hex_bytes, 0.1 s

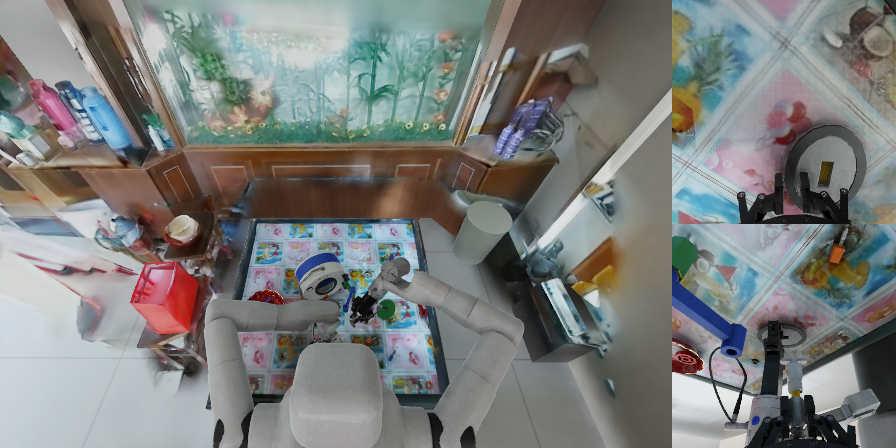R 77 1030 428, -44 86 -25, 60 7 -80, 15. L -30 1211 391, -1 100 0, -73 -1 -68, 16. Camera 1237, 1 77 64, 100 -1 0

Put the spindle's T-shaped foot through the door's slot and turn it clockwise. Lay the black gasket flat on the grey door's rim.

800800800800800800FFF79D86D79D80B82D7FBCAB
